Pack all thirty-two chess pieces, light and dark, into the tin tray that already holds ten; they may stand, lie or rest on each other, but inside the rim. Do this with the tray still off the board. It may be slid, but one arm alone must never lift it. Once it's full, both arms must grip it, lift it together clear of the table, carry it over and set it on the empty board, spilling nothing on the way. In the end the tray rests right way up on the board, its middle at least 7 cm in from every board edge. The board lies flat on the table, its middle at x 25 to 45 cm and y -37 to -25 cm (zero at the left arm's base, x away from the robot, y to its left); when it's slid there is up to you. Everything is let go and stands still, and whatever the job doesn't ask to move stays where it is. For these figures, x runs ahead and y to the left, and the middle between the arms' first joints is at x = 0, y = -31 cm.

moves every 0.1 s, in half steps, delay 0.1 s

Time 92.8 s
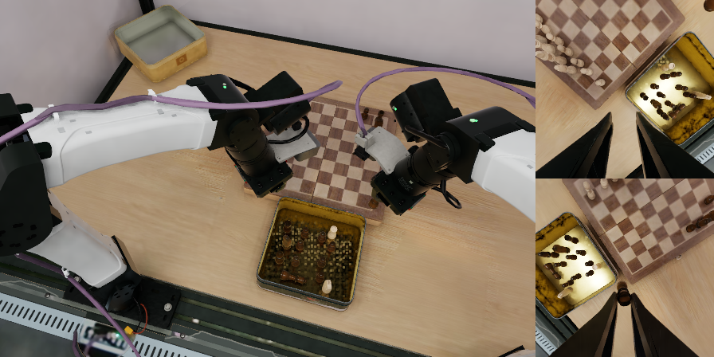C558 R543651326477595519563499578015 L501655347523596518563500422027

R417496372494414497490 L501498640504446496500
R429502377494424497490 L509494634507468495500
R448514403494450500490 L508498611507484495500
R465526424496470502490 L508504592507492495500
R481526453497486503490 L507510561506500497500
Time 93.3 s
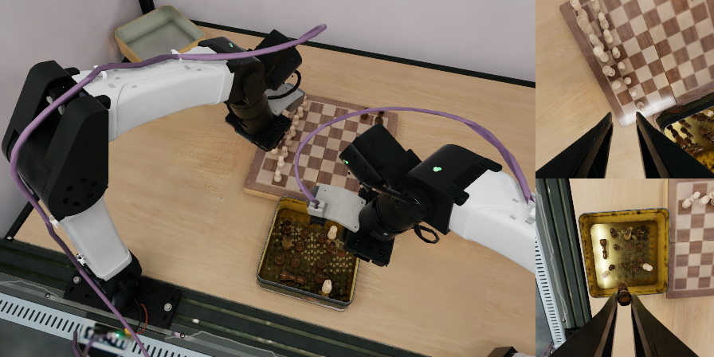C558 R532656306475597506530501595015 L501657368519596523577500437027

R486520476502494504490 L509512541506502497500
R488502495503498506490 L509504525506502497500
R490494499505500507490 L509496519504502496500
R491488497503500506490 L505492515
R493488496 L505492513
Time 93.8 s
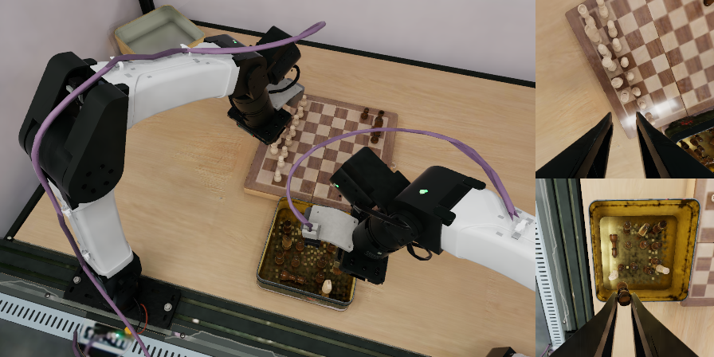C558 R531658305475597506529501596015 L502659370519595523577501436027

R495488493 L505492513
R497488494 L505492513
R497488494 L505492513
R497488494 L505492513
R497488494 L505494513
R497488494 L502496510
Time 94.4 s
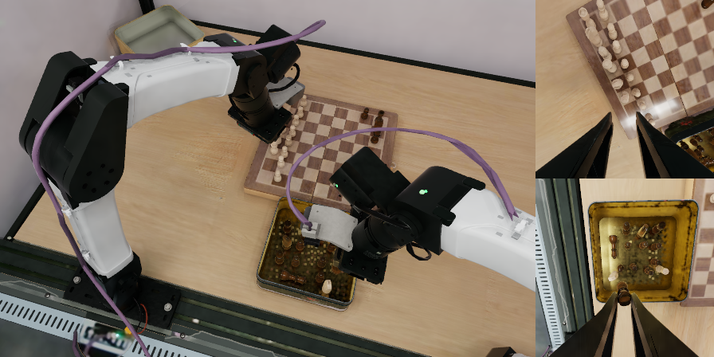C558 R531658305474596507529501596015 L502659371520595524577500436027

R497490494 L502498504
R497492494
R497496494
R498498496
R498498496
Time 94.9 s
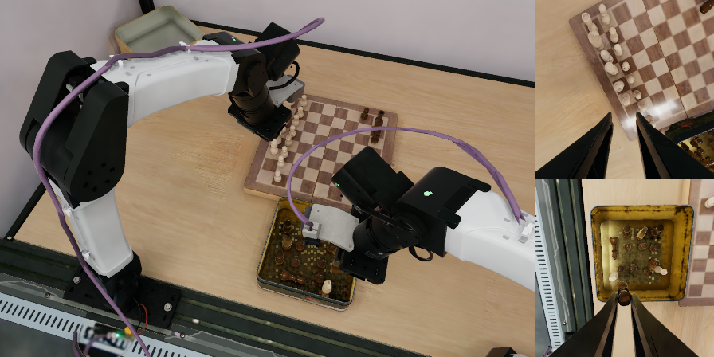C558 R530658305473596507529501596015 L503659372521595525577500436027

R498498496
R498498496
R498498496
R498498496
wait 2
R501516499 L503514503
R504534501499498501490 L504528504
R506552500 L506544505
R504560504 L504556504
R499552510 L500560497
R493546513 L497560494
R495538514 L495548493
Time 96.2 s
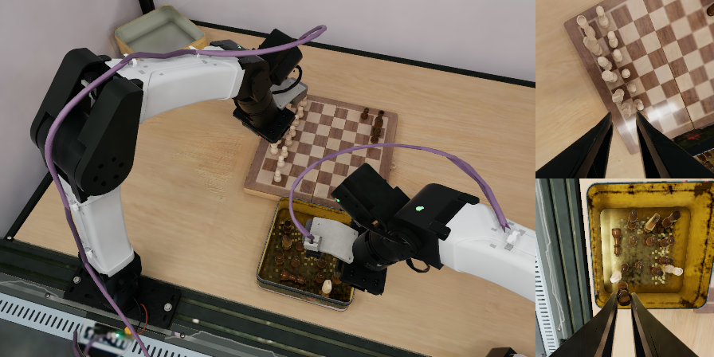C558 R531665303473596506529502596015 L504664374521594526577500436027

R496534513 L495540493
R498526511 L493532490
R499520510 L492528488
R502518507 L490526485496500504500
R503516506 L488524483496500504500
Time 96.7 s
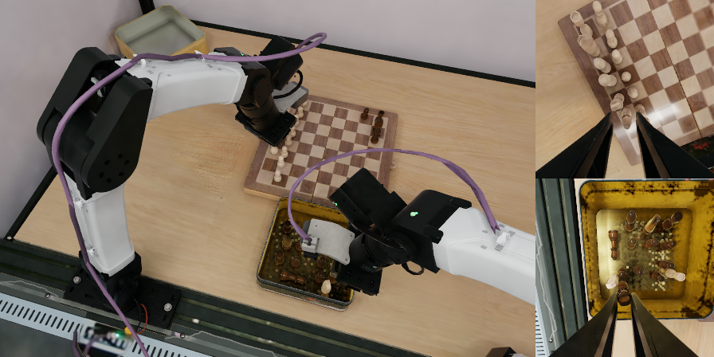C558 R530667304472596508528501596015 L505666376522594527577500436027

R504518504 L488524483495500506500
R506518503 L487524482495500506500
R506518503 L488522483495500506500
R506518503 L488522483495500506500
R504516504 L488522483495500506500
R504516504 L488522483495500506500
R504514504 L488522483495500506500
R504512504 L490520485496500504500
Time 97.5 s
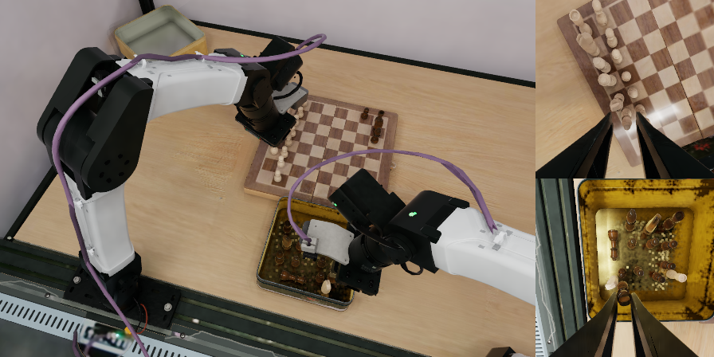C558 R530668304472596507528501596015 L505668375521594526577500436027

R504510504 L491516489
R503510503 L495508493
R501506501
hold
hold
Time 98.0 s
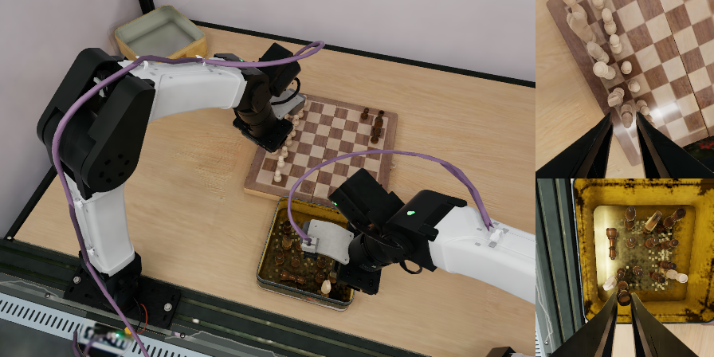C558 R531669305472596507528501596015 L504670374520595525577500436027

hold
R501502499499498499514 L500500500500500500473
R501502499499498499510 L499498501500500500473
R501500499500500500509 L500498503500500500486
L501498501500500500488
L501498501500500500488
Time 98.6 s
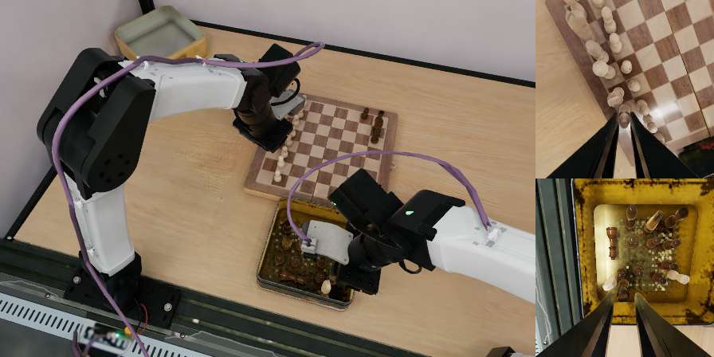C558 R531670305473596506527502596025 L504670373520595525577500436013

L501496501500500500487
hold
R500482500 L500478500
R499466501 L500460497
R505436510 L497428489
R508406518 L495394482
R530402550503510503500 L494384448504516498490
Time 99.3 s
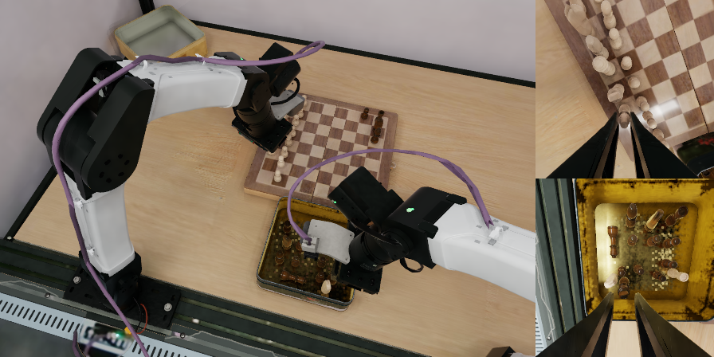C558 R531663307472596507529501596025 L503665372519595523577500436013

R554416569503518503500 L491388413504534498490
R575450583501542501517 L488422374501556501490
R581472589501558501517 L486460353497572506490
R576486595501570501511 L481492344493582510490
R573490606503580503500 L486500345493586510490
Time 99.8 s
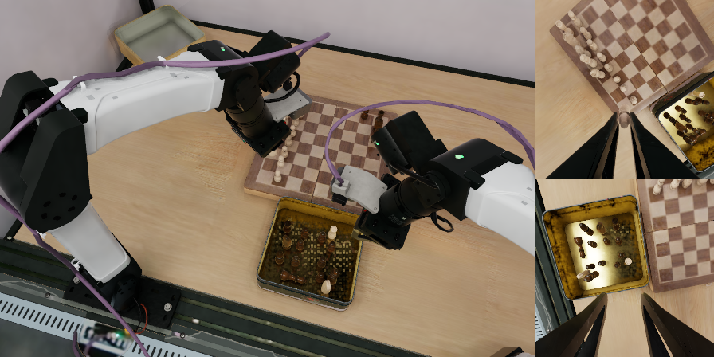C558 R543655322473595516552500585041 L502653354526595519555502416013

R566488623509588505500 L493494349493588507490
R559484636513592507500 L500490350495588506490
R547482647514594505500 L503490350495588506490
R538480653516596506500 L501496349495588506490
R531480657516590504500 L499502360495578506490
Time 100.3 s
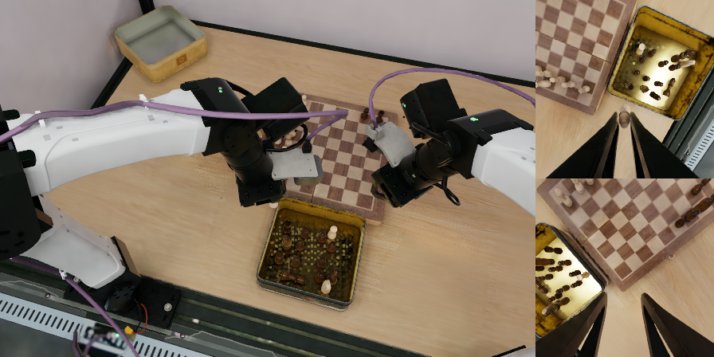C558 R554656347484594530590501544041 L504653324527596501498502400013

R531482654516586504500 L497504371495568506490
R531482646514562502500 L493516401494544503490
R532486633510542501500 L493526425494524503490
R528494605508524500500 L491528456496510502490
R523502584506514497500 L501520479
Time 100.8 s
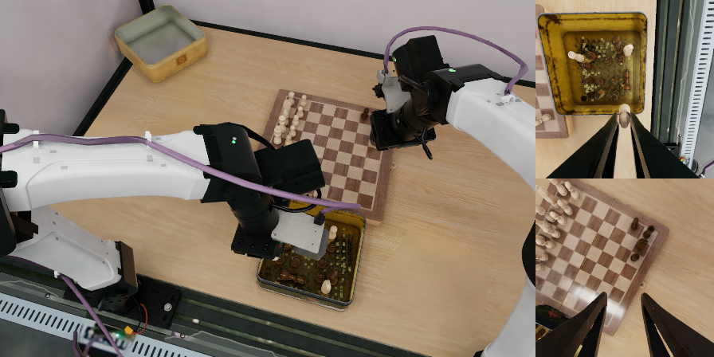C558 R558656372491592539598502518041 L503658308522597493472499404013

R515510549501510496500 L505506491498498493490
R508510532501506496500 L505498494498496493490
R508504518501506496500 L504492496498496496490
R508494512503506497500 L503490494
R508490512504506496500 L503490494
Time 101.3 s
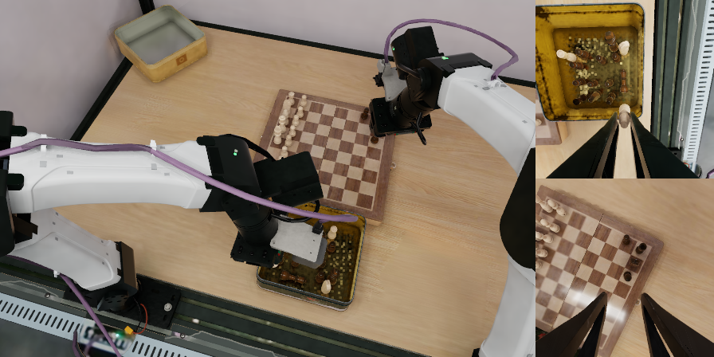C558 R559659377492592538599502516041 L503660308523597493473500404013

R508490512504506496500 L503488494
R509490514504506496500 L501490496
R509490514504506496500 L501490496
R509490514504506496500 L501490496
R508490512504506496500 L501490496
R508490512504506496500 L501490496
R506490511503506497500 L501490496
R506492508 L501490496
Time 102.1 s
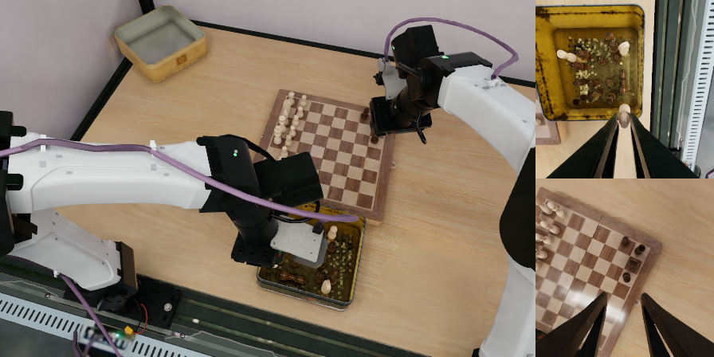C558 R559659377492592539599501516041 L504660308524597493473500404013

R506492508 L500492497
R506496505 L500494497
R506496505 L500496497
R506496505 L500496497
R506496505
R506496505
R506494505
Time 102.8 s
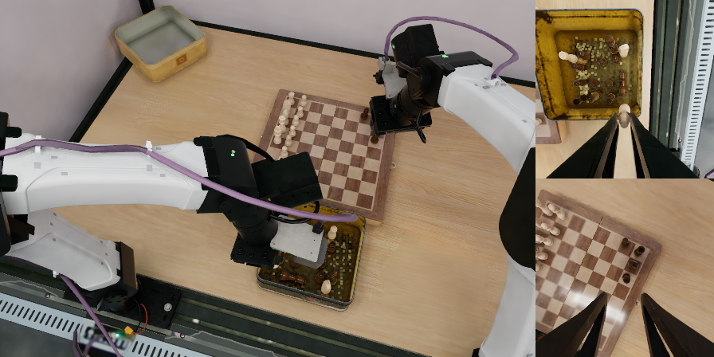C558 R559658378493592539599501515041 L504659307524597493474500404013

R506496505
R504498501
hold
L503496500
L503496500
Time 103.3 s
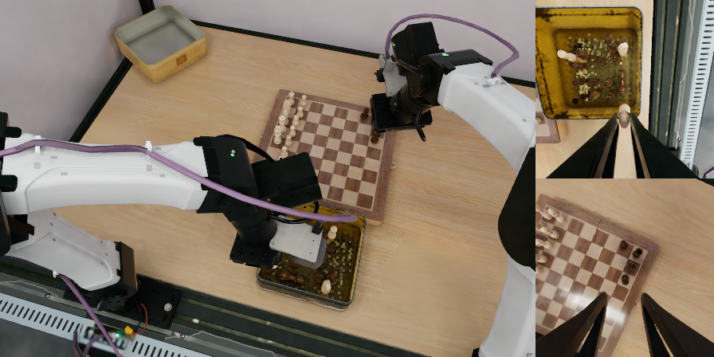C558 R559658378493592540599501514041 L503659307524597493474499404013

L504496501
L503498500
L504498501
L504498501
L503498500
R500514506 L500514503
R502528510 L499532504500502497490
R502542513 L499550504
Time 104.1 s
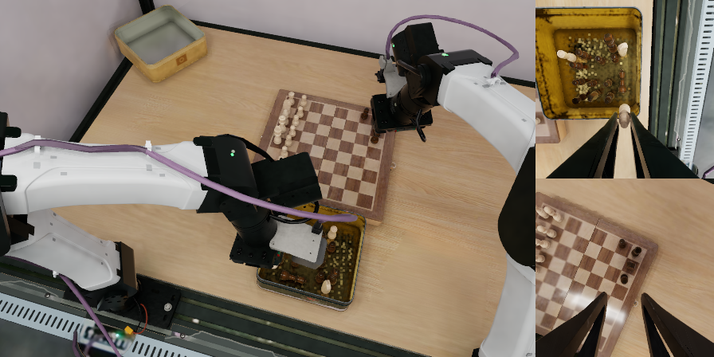C558 R560659378495592538599500513041 L503659307524597493474500404013

R501550517 L496564504
R501548514 L499562504
R499546513 L504554504
R500536511 L506546505
R499528510 L503542506
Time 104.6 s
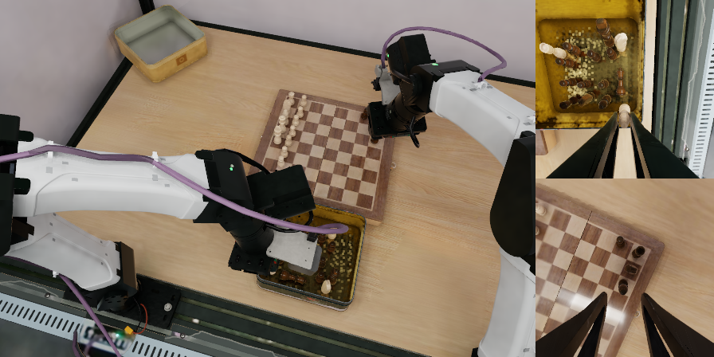C558 R560667380495592538599500513041 L503667307526596493474500404013

R499520507 L502534504
R500516503 L497528503
R500514500 L496526502
R500514500 L493526502
R501514499 L493526502499502504490
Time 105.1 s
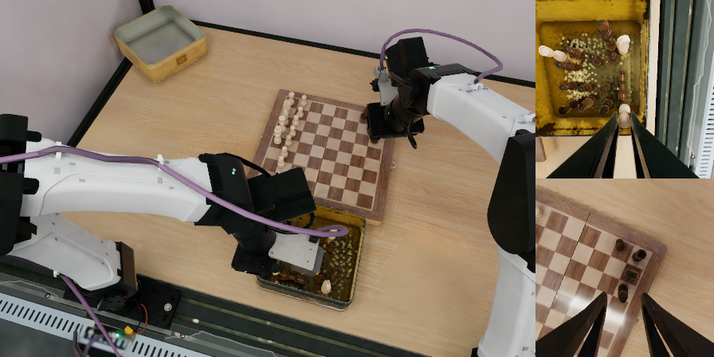C558 R560667381495592539599500513041 L504668307527596493474501404013

R501512499 L490526502499502507490
R500512497 L490526502499502507490
R500512497 L490526502499502507490
R500512497 L490526502500502506490
R500514497 L490524502
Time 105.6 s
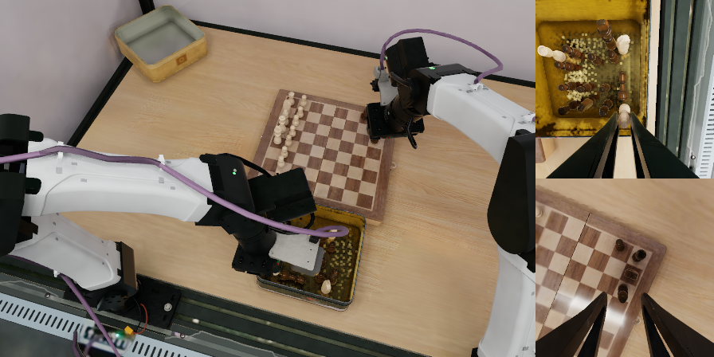C558 R560667381495592539599500513041 L504668307526596493473500404013

R500514497 L493522502
R500510497 L494518503
R500506500 L494516503
R500506500 L494516503
R500506500 L494516503
R500506500 L494516503
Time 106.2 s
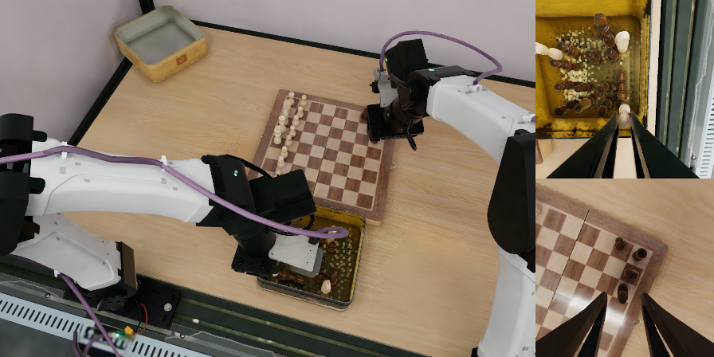C558 R560668381495592539599500513041 L504669307526596493473500404013

R500506500 L494516503
R500504500 L494514503
R500504500 L496510502
R499506499 L497504503
R499506499
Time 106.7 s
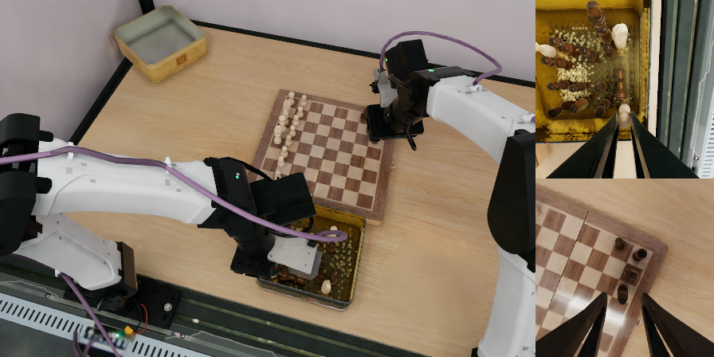C558 R560668381495592539599500513041 L503671307525597492472499404013

R500504500
R499506499
R499504499
R500506497
R499504499
R499506499500500500460 L501500501500500500514
R499504499500500500460 L501500501500500500510
R500504500500500500476 L501500501500500500509
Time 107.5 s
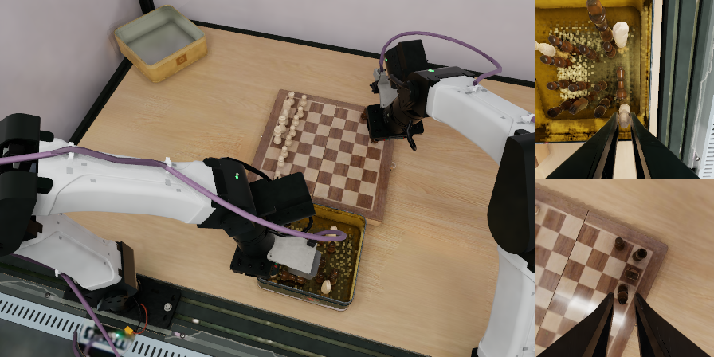C558 R560669381495592539599500513013 L503671307524597492472499404024

R499504499500500500488
R499504499500500500488
R499504499500500500488
R500482497 L501484499
R501458493 L501470499
R499422475 L502442504
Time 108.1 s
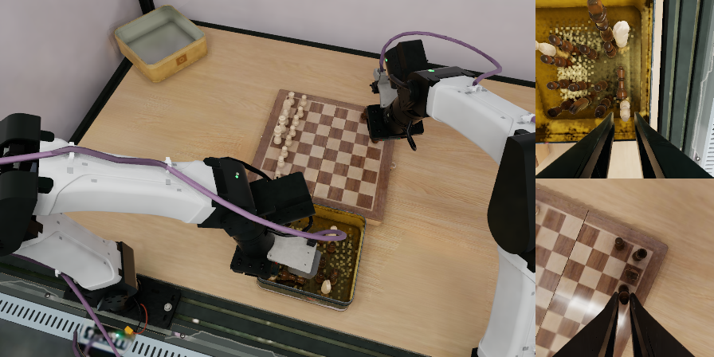C558 R560669381495592539599500513013 L502671307524597492472499404023

R496386458 L503412508
R487384411503482500490 L502398540501490496500
R477386372507464501490 L494400565501480496500
R471416337504440501490 L481430594500456497519
R459448323500422500490 L479456606499440499519
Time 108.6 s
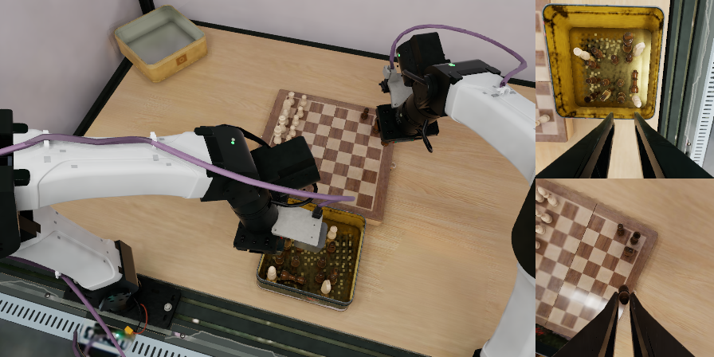C558 R561655362492592537597499524013 L503657320527596497487501401035

R438472331499410499490 L482474611497428497512
R426486333496404499490 L487478617498420496500
R398488345497400500490 L498480623501414496500
R378486355496400502490 L505480630505410494500
R367488364496400502490 L514476635507408493500
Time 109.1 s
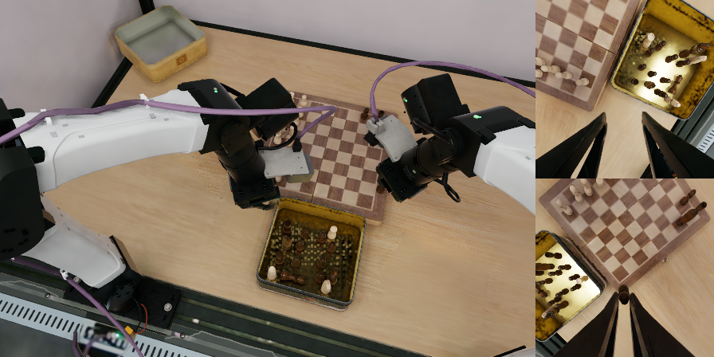C558 R548653336478593528575498566013 L500657338525596507530499404041

R366492365494402500490 L517474641508406491500
R379496372494414500490 L517472644510412490500
R392496378494424500490 L517472644511418491500
R418510400494450503490 L516474632510442493500
R439524422494470503490 L516476624508462494500
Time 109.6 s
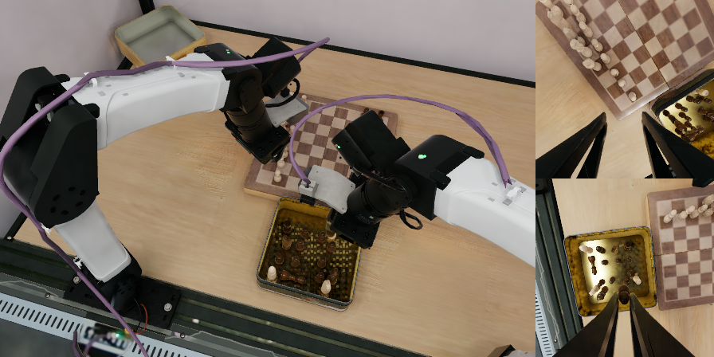C558 R524654315469594512534499594013 L502656363521596520571499429041

R466532449494486503490 L515486601507480495500
R476528470499494504490 L513494583507490498500
R483512487500498506490 L512500552507494498500
R486504492 L511500535507498498500
R487498493 L509490522508500497500
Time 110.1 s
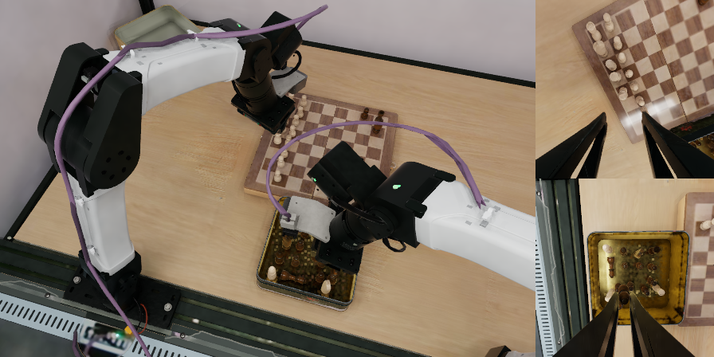C558 R521659310469595509529500596013 L503659376519596521577499436041

R491498492 L509484519508500497500
R493498490 L506484517507500498500
R494498489 L508484515507500498500
R494498489 L508484515507498498500
R494498489 L508484515507498498500
R494498489 L508484515507498498500
R494498489 L508484515507498498500
R494498489 L508484515507498498500
R494500489 L508482515507498498500
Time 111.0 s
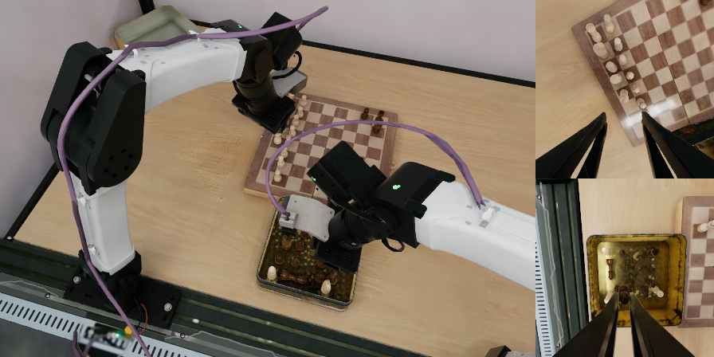C558 R521659310468594509529500596013 L504659377519596522577499436041

R495498490 L506484514507498498500
R495498493 L505488510
R496496496 L502492507
R497496497 L502492504
R497496497 L502492504
R497496497 L502492504
R497496497 L502492504
R497496497 L502492504
R497496497 L502492504
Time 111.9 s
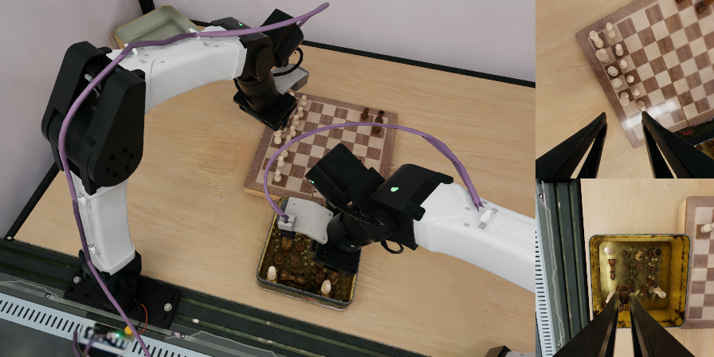C558 R520659309468594509528500596013 L504658378520595523577500436041

R497496497 L502492504
R497496497 L503494503
R499498499 L503496500
R499498499
hold
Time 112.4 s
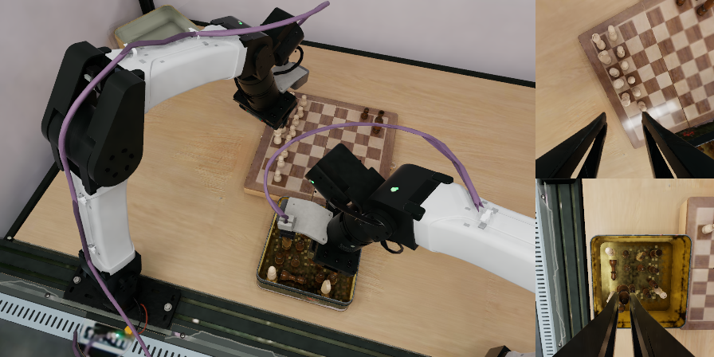C558 R520659309468594508528501596013 L504657379520595524577501436041

hold
R499514499 L504512501
R499532499 L506526505
R499548499 L507540507
R497554503 L504556504
R495548506 L501566499
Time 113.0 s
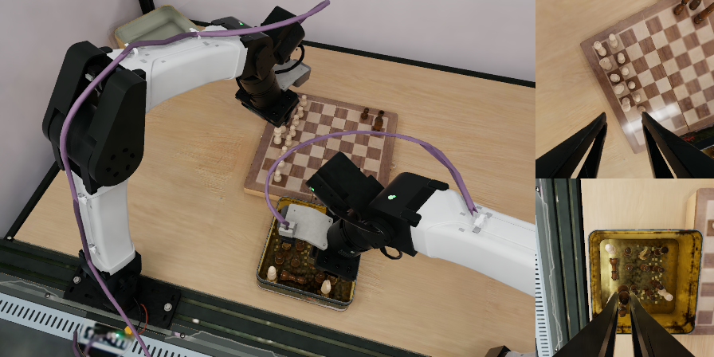C558 R521665308468594508528501596013 L506659381522594527577501436041

R493544507 L497568494493500505500
R493536507 L497556494494500503500
R495528506 L495546493
R495520506 L495538490
R497516503 L494532489494500503500
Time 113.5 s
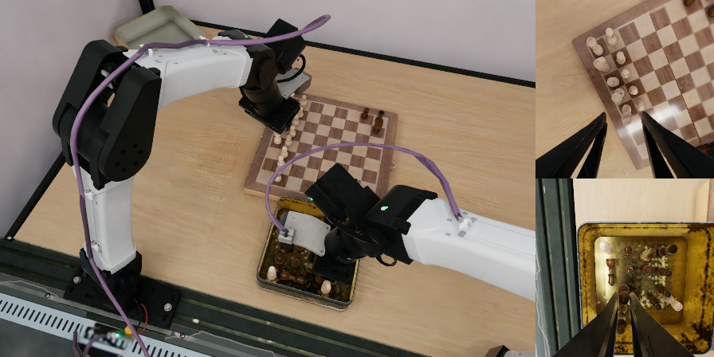C558 R520669309466594509528500596013 L507664382522594527577501436041

R499514501 L492530488493500505500
R500514500 L490530485493500505500
R501514499 L490530485493500505500
R501514499 L490530485493500505500
R503512497 L490530485493500505500
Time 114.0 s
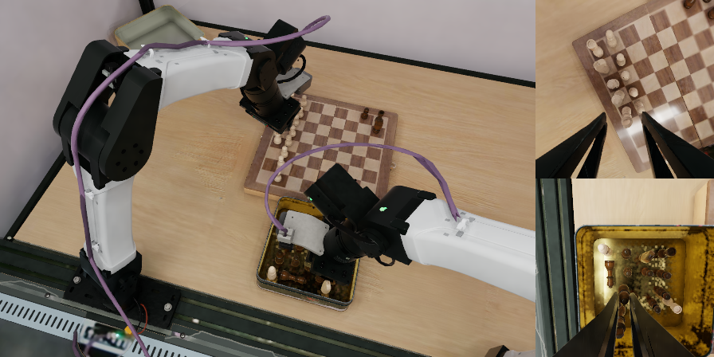C558 R520670309467594509528500596013 L507664382522593528577501436041

R501508499 L488530483492500506500
L488530483492500506500
L488530483492500506500
L488530483492500506500
L488530483492500506500
L490528485493500505500
L492520488494500503500
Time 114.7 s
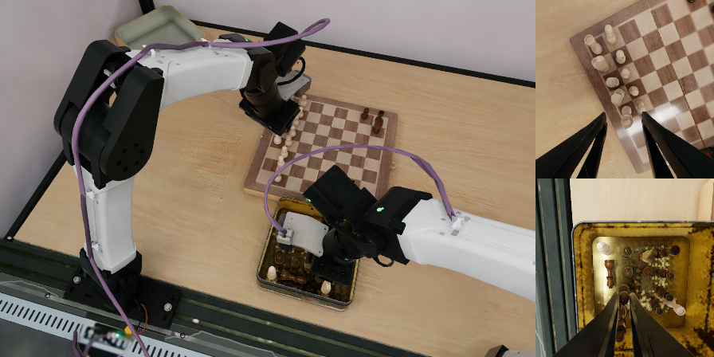C558 R520671309467594509528501596013 L506666381521594526577501436041

L497508494
hold
hold
R500500500500500500514 L501500499499500499460
R500500500500500500510 L501500499499500499460
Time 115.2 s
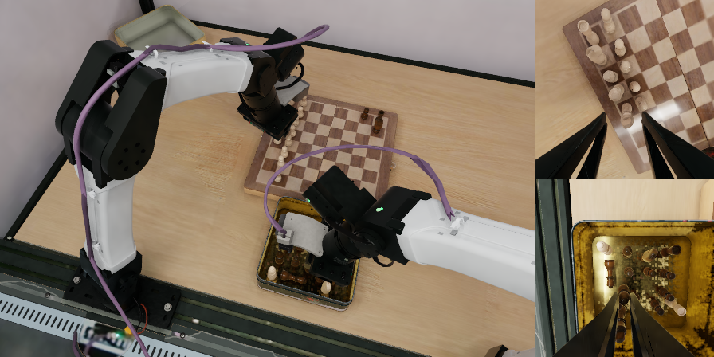C558 R520671309467594508528501596013 L506668381520595525577501436024

R500500500500500500509 L501500499499500499476
L500500500500500500486
L500500500500500500486
L500500500500500500486
hold
R500482500 L500482497
R500466500 L498462496
R507430507 L495430487
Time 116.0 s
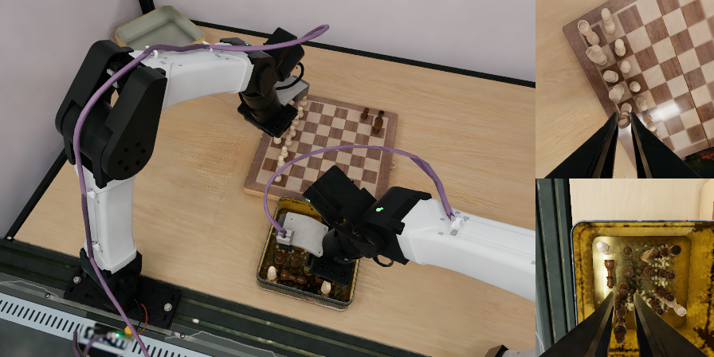C558 R520671308468594508528501596022 L506668380520595525577501436014

R513396515 L493396478
R543390548503510503500 L495386444503518497490
R579404571504518504500 L492388408503534497490
R615440590504542501519 L491414372503558500490
R625464594504558501519 L489450348499576501490
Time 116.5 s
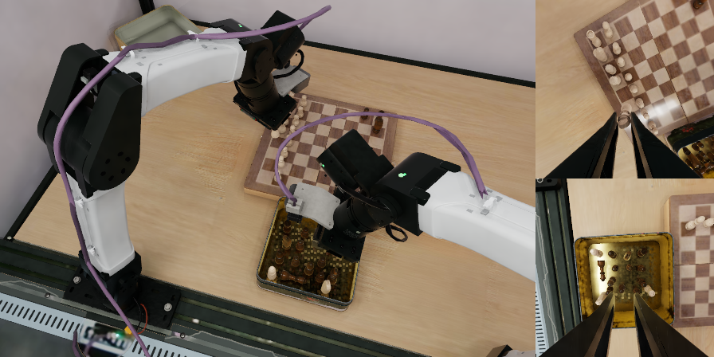C558 R530658321468594514543501590035 L504652369523595523568502426014

R618470596507570504513 L497482339495586506490
R614470603512578505500 L505492341493590507490
R609470618516584506500 L530490350496592504490
R603470633519588506500 L542488351497594503490
R584472651519590506500 L550488355496592502490
